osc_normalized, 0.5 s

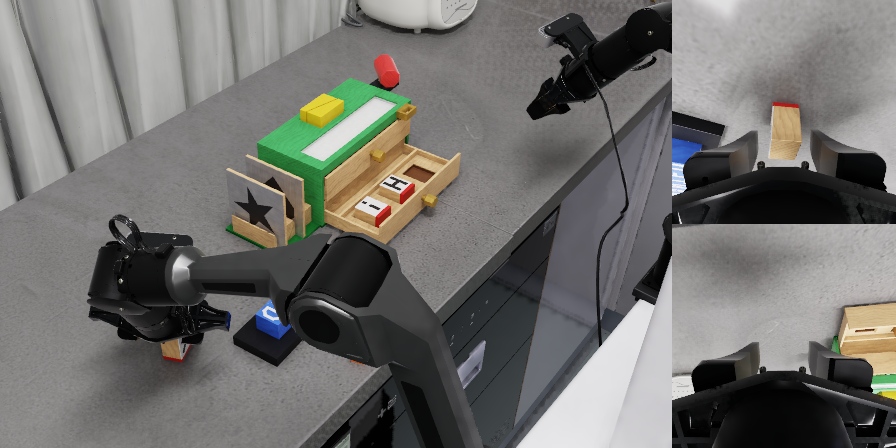R 273 -330 127, 62 -5 -79, 9 100 1, 47. L 431 311 40, 27 -42 -86, 84 54 0, 51. Camera -188 752 806, 49 -60 -63, -78 -63 0

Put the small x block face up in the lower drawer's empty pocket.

[0.000, 0.000, 0.000, 0.000, 0.000, 0.000, -0.07, 0.000, 0.000, 0.000, 0.000, 0.000, 0.000, 1.00]
